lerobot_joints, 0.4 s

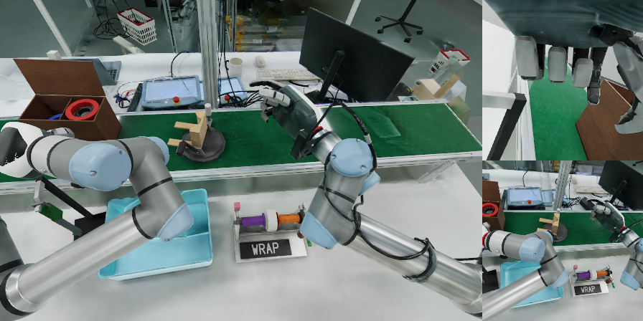R joints 45 -56 103 -207 -64 -5, 666 -40 393, 9 89 44, 83 18 -54, 96, tips 39 54 200, 46 166 207, 32 113 125, 3 132 142, -23 143 118. L joints -33 -135 -105 153 52 -23, 529 483 318, 77 6 -63, -26 94 -22, 39, tips -21 91 196, -24 143 201, -19 114 125, -3 124 104, 16 127 84. Camera 154 25 818, 56 -4 -83, 1 -100 6
{"right_j1.pos": 44.7, "right_j2.pos": -55.9, "right_j3.pos": 103.4, "right_j4.pos": -206.6, "right_j5.pos": -63.8, "right_j6.pos": -5.3, "right_grip.pos": 100, "right_thumb_x.pos": 39.3, "right_thumb_y.pos": 53.6, "right_thumb_z.pos": 199.9, "right_index_x.pos": 46.5, "right_index_y.pos": 166.3, "right_index_z.pos": 207.1, "right_middle_x.pos": 32.4, "right_middle_y.pos": 113.4, "right_middle_z.pos": 124.7, "right_ring_x.pos": 2.7, "right_ring_y.pos": 131.5, "right_ring_z.pos": 142.4, "right_little_x.pos": -22.7, "right_little_y.pos": 143.0, "right_little_z.pos": 118.4, "left_j1.pos": -33.1, "left_j2.pos": -135.3, "left_j3.pos": -105.1, "left_j4.pos": 153.4, "left_j5.pos": 52.4, "left_j6.pos": -23.2, "left_grip.pos": 40, "left_thumb_x.pos": -20.9, "left_thumb_y.pos": 90.5, "left_thumb_z.pos": 195.7, "left_index_x.pos": -23.7, "left_index_y.pos": 143.4, "left_index_z.pos": 200.8, "left_middle_x.pos": -18.6, "left_middle_y.pos": 114.2, "left_middle_z.pos": 124.6, "left_ring_x.pos": -2.7, "left_ring_y.pos": 123.7, "left_ring_z.pos": 104.2, "left_little_x.pos": 16.3, "left_little_y.pos": 127.3, "left_little_z.pos": 83.8}

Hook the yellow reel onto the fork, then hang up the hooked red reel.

{"right_j1.pos": 44.7, "right_j2.pos": -55.9, "right_j3.pos": 103.4, "right_j4.pos": -206.6, "right_j5.pos": -63.8, "right_j6.pos": -5.3, "right_grip.pos": 100, "right_thumb_x.pos": 39.3, "right_thumb_y.pos": 53.6, "right_thumb_z.pos": 199.9, "right_index_x.pos": 46.5, "right_index_y.pos": 166.3, "right_index_z.pos": 207.1, "right_middle_x.pos": 32.4, "right_middle_y.pos": 113.4, "right_middle_z.pos": 124.7, "right_ring_x.pos": 2.7, "right_ring_y.pos": 131.5, "right_ring_z.pos": 142.4, "right_little_x.pos": -22.7, "right_little_y.pos": 143.0, "right_little_z.pos": 118.4, "left_j1.pos": -18.8, "left_j2.pos": -128.7, "left_j3.pos": -111.0, "left_j4.pos": 182.2, "left_j5.pos": 66.1, "left_j6.pos": -50.4, "left_grip.pos": 48, "left_thumb_x.pos": -20.9, "left_thumb_y.pos": 90.6, "left_thumb_z.pos": 195.7, "left_index_x.pos": -23.7, "left_index_y.pos": 143.3, "left_index_z.pos": 200.8, "left_middle_x.pos": -18.6, "left_middle_y.pos": 114.2, "left_middle_z.pos": 124.6, "left_ring_x.pos": -2.7, "left_ring_y.pos": 123.7, "left_ring_z.pos": 104.2, "left_little_x.pos": 16.3, "left_little_y.pos": 127.3, "left_little_z.pos": 83.8}
